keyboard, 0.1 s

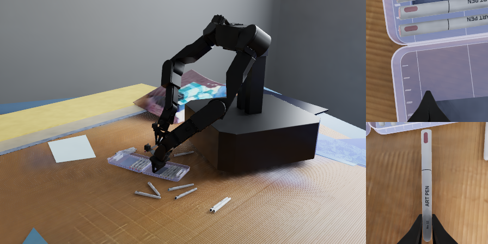R -149 837 1921, -34 84 -42, -82 -4 57, 11. L -149 866 1635, -39 90 18, 53 6 85, 0. Camera 881, 0 34 94, 100 0 0

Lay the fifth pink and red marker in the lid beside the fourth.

R> a9 r4 s9 q1 j1 x11
